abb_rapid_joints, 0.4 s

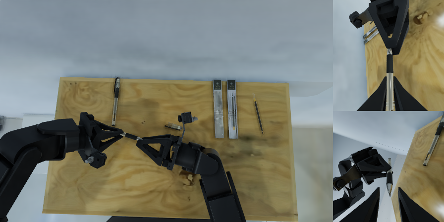R joints -16 -2 18 -75 -82 14 57, 442 74 106, 26 97 -3, 30 -11 -95, 28. L joints 39 -39 -41 85 -18 -59 21, 462 136 110, 19 -80 -56, -79 21 -57, 10. Camera 364 10 816, 22 1 -98, 2 -100 0
T_ROB_R: MoveAbsJ [-16.0,-1.9,18.0,-74.9,-81.8,14.4,56.7], vmax, fine, tool0;
T_ROB_R: g_MoveTo 28.3;
T_ROB_L: MoveAbsJ [39.1,-38.9,-41.3,85.5,-17.6,-58.6,21.3], vmax, fine, tool0;
T_ROB_L: g_MoveTo 9.8;

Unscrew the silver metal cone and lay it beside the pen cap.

T_ROB_R: MoveAbsJ [-16.0,-1.8,17.7,-74.9,-81.6,14.3,56.1], vmax, fine, tool0;
T_ROB_R: g_MoveTo 29.9;
T_ROB_L: g_MoveTo 0.0;
